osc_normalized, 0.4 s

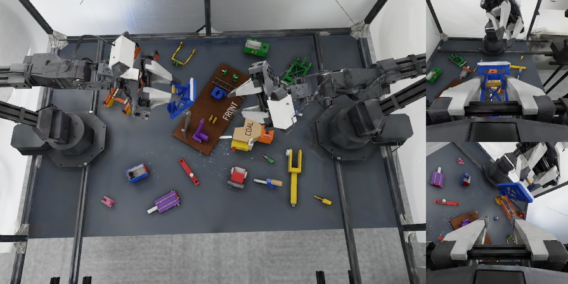R -28 -64 354, 3 90 -44, 68 30 66, 38. L 0 77 363, -2 -93 -36, -100 1 5, 34. Camera -319 -13 968, 30 1 -95, -2 -100 -1

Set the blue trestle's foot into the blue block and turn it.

[0.014, 0.183, 0.065, -0.223, -0.381, 0.012, -0.18, 0.000, 0.000, 0.000, 0.000, 0.000, 0.000, 1.00]
